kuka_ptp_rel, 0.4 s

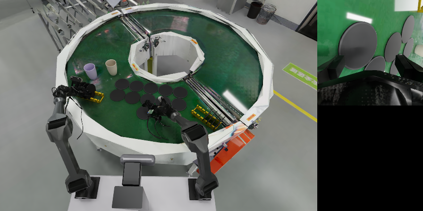R joints 25 123 -82 60 21 13, 452 -5 69, 45 55 -70, 41 57 72, 83. L joints 21 137 -116 -38 49 55, 577 417 99, 63 -26 -73, 29 95 -9, 4. Camera -147 -47 1011, 56 -2 -83, 1 -100 3

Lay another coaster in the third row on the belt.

R: PTP_REL {A1 -1.47, A2 -6.62, A3 0.70, A4 -15.32, A5 3.80, A6 14.53}
R: GRIP(83.0)
L: PTP_REL {A1 -1.38, A2 -5.39, A3 1.88, A4 -1.33, A5 -0.50, A6 -2.94}
L: GRIP(0.0)
